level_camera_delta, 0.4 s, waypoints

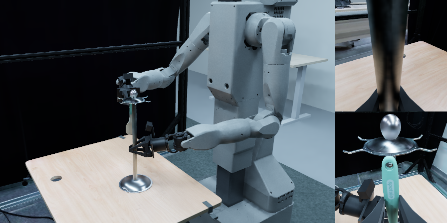R -156 431 1287, 23 15 -96, -97 0 -24, 17. L -151 606 1200, -99 14 -5, -5 0 100, 18. Base. Camera 775, 0 34 94, 100 0 0

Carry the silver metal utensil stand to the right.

R502504490500500500483 L500500500500500500482 B500500500
